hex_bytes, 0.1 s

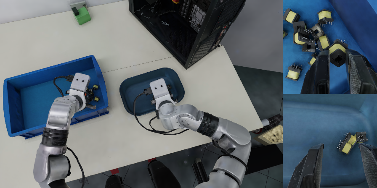R 74 680 271, -7 68 73, 93 -21 29, 34. L -193 681 260, 17 84 52, 96 -3 -26, 14. Camera 761, 0 93 37, 100 0 0

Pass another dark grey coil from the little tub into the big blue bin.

7E08078297BB7D184A9378087FF7F97FB80580A978
